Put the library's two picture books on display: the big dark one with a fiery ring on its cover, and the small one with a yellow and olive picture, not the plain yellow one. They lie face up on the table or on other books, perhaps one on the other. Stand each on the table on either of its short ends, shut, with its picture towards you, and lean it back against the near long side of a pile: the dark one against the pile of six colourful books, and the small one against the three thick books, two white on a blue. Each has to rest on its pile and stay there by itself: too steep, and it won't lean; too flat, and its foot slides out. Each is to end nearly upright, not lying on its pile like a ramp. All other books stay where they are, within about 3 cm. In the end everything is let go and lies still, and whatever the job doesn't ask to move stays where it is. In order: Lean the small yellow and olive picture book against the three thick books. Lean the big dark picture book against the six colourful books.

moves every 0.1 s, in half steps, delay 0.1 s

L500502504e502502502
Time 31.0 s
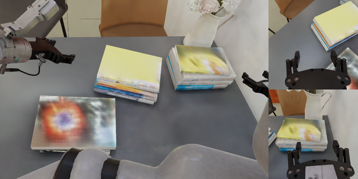C554 R622631367482530594598497520070e633654239 L471632369547560565581501441070e444632259

L501510514502500496500e507510510
L506520530504502492500e515522521
L511530547505504488500e526532535
L525538561507506486500e533538548
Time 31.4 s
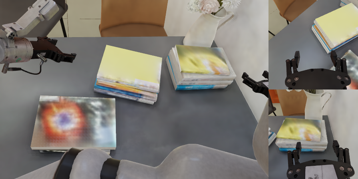C554 R622631367482530594598497520070e633654239 L472636374551556566580499439070e447636263

L544546574507510484500e541540562
L569550584507514484500e548540575
L595548593509520485500e555534587
L625542595511524489500e559526597
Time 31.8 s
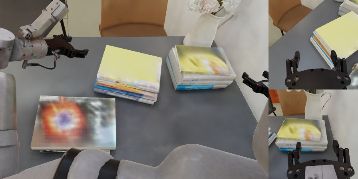C554 R622631367482530594598497520070e633654239 L484646391562547563573495432070e456642277

L652534596512530493500e566516605
L675520588514536499500e570502612
L689506580516538503500e570488614
L694492567521542509500e570474612
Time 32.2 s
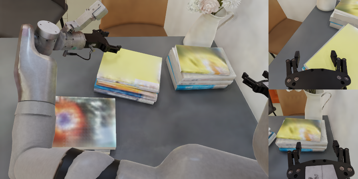C554 R622631367482530594598497520070e633654239 L517651408576541551555503417070e469643297

L689484554523542515500e570462606
L676476540523540519500e566452599
L656472529523538523500e561444587
L631472523525534525500e554442575
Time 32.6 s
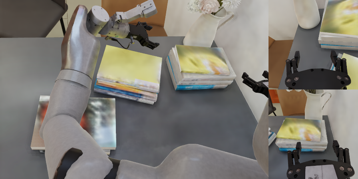C554 R622631367482530594598497520070e633654239 L552648417582544535528523407070e481636316

L607474514523528523500e545444560
L579480512519522519500e536452544
L553484509515516515500e528462533
L530490506509510510500e517476519
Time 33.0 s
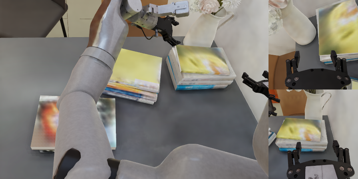C554 R622631367482530594598497520070e633654239 L569644419581551529508539408070e489627326

L512496501502504504500e506490508
hold
hold
hold
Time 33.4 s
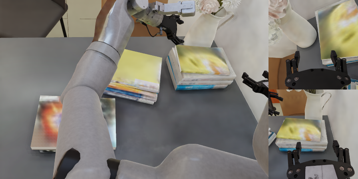C554 R622631367482530594598497520070e633654239 L570644420581552528506540408070e491624328

hold
L504510506509504512490
L509518512517510523490
L515518511522514527484
L515516511521514525489
L513518511519512525483
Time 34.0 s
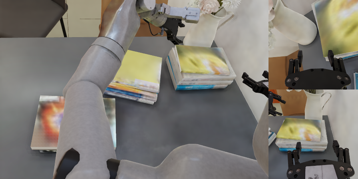C554 R622631367482530594598497520070e633654239 L572648422573562529490551415053e492620331

L513518513520512527488e507470516
L515518513522514527484e509468516
L511520513522514527489
L509520514520512527484
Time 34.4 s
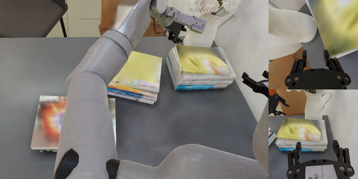C554 R622631367482530594598497520070e633654239 L574652425563571533472560425034e495616333

L515518511520512527488
L515518511519514525483
L515520511519514525489
L513520511520512527488
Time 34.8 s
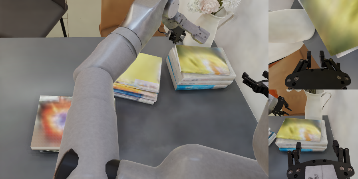C554 R622631367482530594598497520070e633654239 L575657427552577538455562436014e499612335

L515518511520514527493
L512522507513510517490
L506526504506504508495
L502528500504502504500
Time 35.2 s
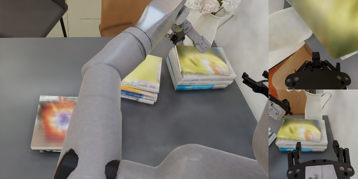C554 R622631367482530594598497520070e633654239 L577661429544579543443562446000e503611335

L504522492
L503512486
L503502478
L500502472
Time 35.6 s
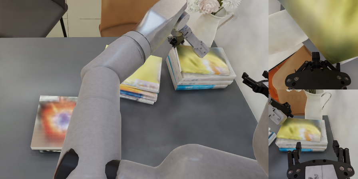C554 R622631367482530594598497520070e633654239 L578663426543579544442562447000e501614334

L504502468
L503504476
L503504476
L502502472
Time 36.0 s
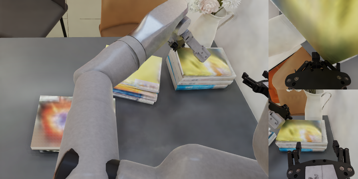C554 R622631367482530594598497520070e633654239 L578663422543579544442562447000e497616333

L504502468
L503502476
L503502476
L502502472
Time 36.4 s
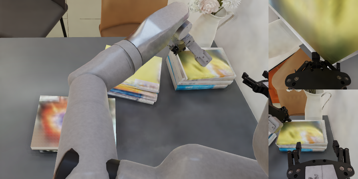C554 R622631367482530594598497520070e633654239 L578663417543579544442562447000e494618332

L504502468e478504495
L503502476e482498499
L501500490
L502494500
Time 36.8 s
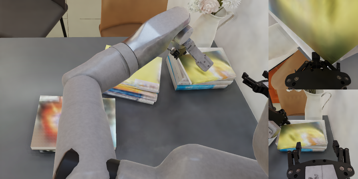C554 R622631367482530594598497520070e633654239 L579663413543579544442561447000e491619331

L502482502
L500472502
L502476502
L500478508514504499515
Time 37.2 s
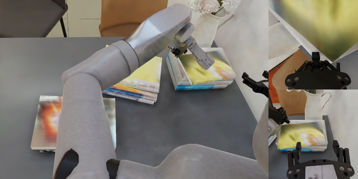C554 R622631367482530594598497520070e633654239 L579660414543579543442561447000e490618332

L497478510526508503515
L492480508530510504527
L494480506530510502517
L494482506530508502525
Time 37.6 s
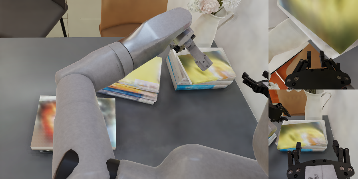C554 R622631367482530594598497520070e633654239 L578655417545569556438570464027e486618331

L494482506530508502517
L498492500516506501510
hold
hold
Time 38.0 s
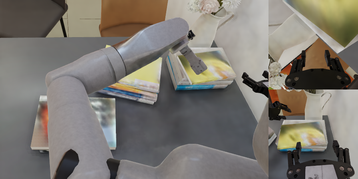C554 R622631367482530594598497520070e633654239 L577652418546562563436573475043e481619329

hold
L505498490500502496500e494500498
L516492469499502484500e480502493
L527488438496500472500e461502486
L529490406492500464500e445502477
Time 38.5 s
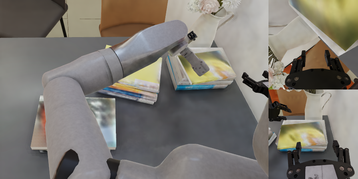C554 R622631367482530594598497520070e633654239 L580650412553557563445580475043e477619327

L520496385486498461500e434502472
L503506372480496463500e430498466
L489514370478492469500e432494464
L477518381479490479500e442492467
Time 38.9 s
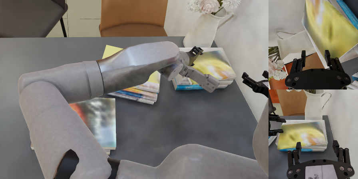C554 R622631367482530594598497520070e633654239 L582650388565548559470588462043e465619322

L477520403481492487500e454492472
L483514439488494493500e471494482
L491508474494498496500e487498491
L498502492
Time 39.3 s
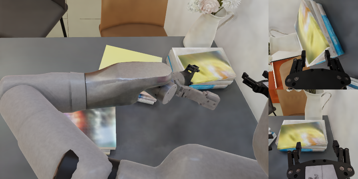C554 R622631367482530594598497520070e633654239 L578653374566549558478585453043e458618318

hold
hold
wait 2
L504508502514494497500
L506520504526488493500
